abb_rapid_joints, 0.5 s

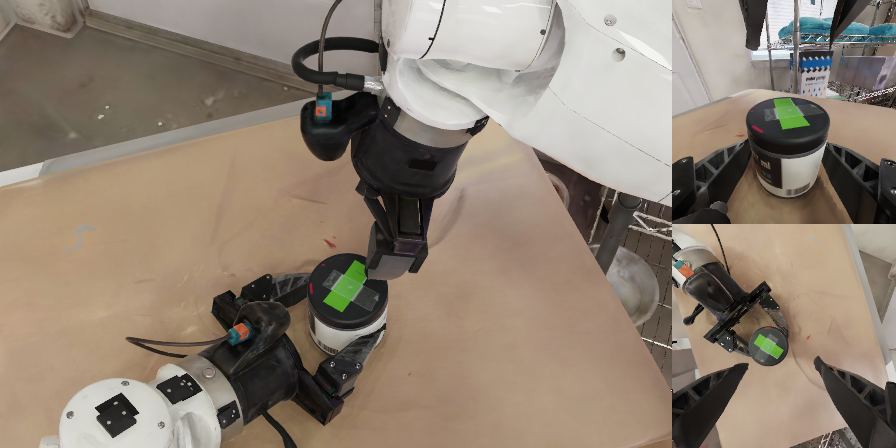R joints -24 -59 32 -74 -18 58 89, 527 -135 135, 11 18 -98, 91 -40 3, 81. L joints 65 -97 -88 -55 23 0 -64, 514 -108 29, 30 -90 -31, -95 -31 0, 72. Camera 184 54 716, 51 -24 -83, -42 -91 0
T_ROB_R: MoveAbsJ [-23.7,-58.5,31.8,-73.7,-17.9,57.6,88.8], vmax, fine, tool0;
T_ROB_R: g_MoveTo 81.2;
T_ROB_L: MoveAbsJ [64.6,-97.4,-88.1,-54.8,23.0,-0.1,-63.9], vmax, fine, tool0;
T_ROB_L: g_MoveTo 72.4;

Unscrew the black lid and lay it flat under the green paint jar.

T_ROB_R: MoveAbsJ [-9.9,-66.4,10.0,-64.9,-9.2,56.8,89.4], vmax, fine, tool0;
T_ROB_L: MoveAbsJ [67.1,-98.3,-88.1,-61.0,23.9,4.0,-62.7], vmax, fine, tool0;
T_ROB_L: g_MoveTo 57.2;
